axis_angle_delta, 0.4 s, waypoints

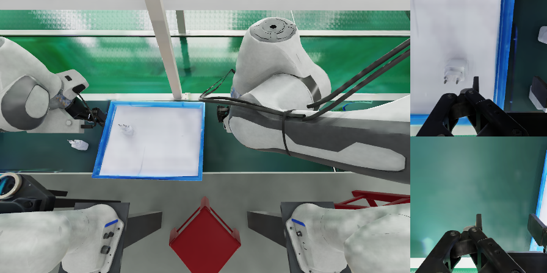R 322 -105 180, -1 0 -100, 2 100 0, 61. L 345 407 133, 1 1 -100, 1 100 1, 69. Camera 71 3 713, 36 -1 -93, 0 -100 0

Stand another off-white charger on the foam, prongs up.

right position: 0.0 0.0 0.0; gripper: 6.0
left position: -4.8 9.8 -0.1; rotation: -0.28 0.35 -0.89 1.6; gripper: 6.9
